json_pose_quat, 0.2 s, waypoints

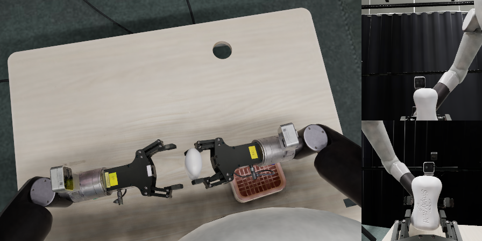R 276 -9 217, -10 94 32, 99 10 1, 51. L 279 40 235, 2 -95 30, -100 -2 1, 69. Camera 147 42 1092, 25 -4 -97, -15 -99 0
{"right": {"position": [0.276, -0.009, 0.217], "rotation": [0.601, -0.390, -0.436, -0.545], "gripper": 0.051}, "left": {"position": [0.279, 0.040, 0.235], "rotation": [0.567, 0.422, -0.412, 0.575], "gripper": 0.069}}

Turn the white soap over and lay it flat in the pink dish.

{"right": {"rotation": [0.601, -0.389, -0.436, -0.545], "gripper": 0.010}, "left": {"position": [0.276, 0.031, 0.240], "rotation": [0.571, 0.425, -0.414, 0.568]}}
